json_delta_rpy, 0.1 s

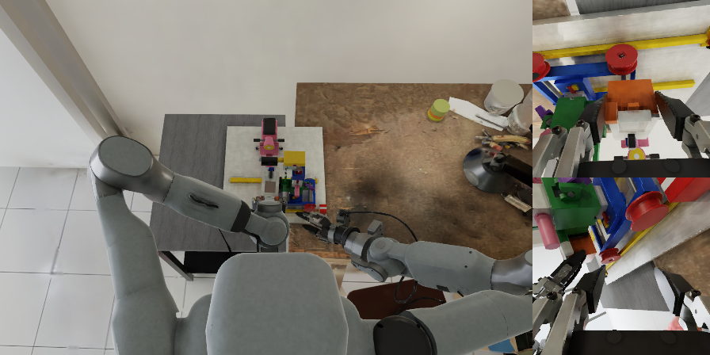R 364 -85 68, 47 68 -56, -40 -40 -82, 57. L 423 11 96, 58 -1 -82, 3 100 1, 52. Camera -7 4 1229, 40 2 -91, 1 -100 -1

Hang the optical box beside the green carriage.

{"right": {"grip": 0.55}, "left": {"grip": 0.17}}
